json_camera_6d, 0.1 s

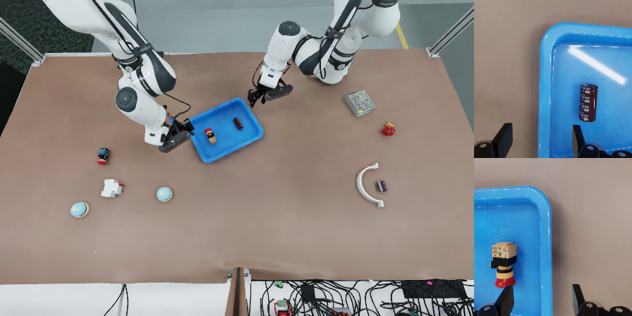R -225 -92 901, 24 21 95, -84 53 10, 60. L 95 -256 953, -21 44 87, -85 35 -39, 60. Camera 938, -2 -34 -94
{"right": {"position": [-0.225, -0.092, 0.901], "rotation": [0.483, 0.822, -0.303, -0.841, 0.531, 0.100], "gripper": 0.060}, "left": {"position": [0.095, -0.256, 0.953], "rotation": [0.480, 0.823, -0.304, -0.852, 0.354, -0.386], "gripper": 0.060}}

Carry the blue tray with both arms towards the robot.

{"right": {"position": [-0.223, -0.091, 0.902], "rotation": [0.483, 0.821, -0.303, -0.841, 0.532, 0.101], "gripper": 0.060}, "left": {"position": [0.095, -0.256, 0.953], "rotation": [0.480, 0.823, -0.304, -0.851, 0.354, -0.387], "gripper": 0.060}}
